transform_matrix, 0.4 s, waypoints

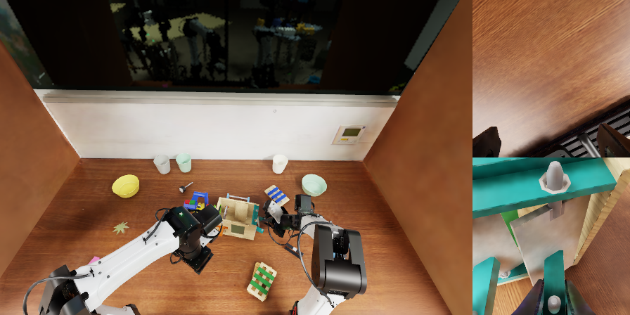R 358 -179 69, 37 68 -63, 89 -46 3, 12. L 173 78 163, -2 0 -100, -57 -82 1, 64. Camera -57 -32 886, 69 -3 -73, -1 -100 3
right matrix: 0.269 0.890 0.369 0.358 0.569 -0.456 0.684 -0.179 0.777 0.026 -0.629 0.069; gripper: 0.012
left matrix: 0.823 -0.568 -0.018 0.173 -0.568 -0.823 0.004 0.078 -0.017 0.007 -1.000 0.163; gripper: 0.064

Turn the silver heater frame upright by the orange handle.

right matrix: 0.260 0.888 0.379 0.359 0.563 -0.458 0.688 -0.177 0.785 0.035 -0.619 0.074; gripper: 0.001
left matrix: 0.824 -0.566 -0.015 0.174 -0.566 -0.824 0.005 0.079 -0.015 0.005 -1.000 0.162
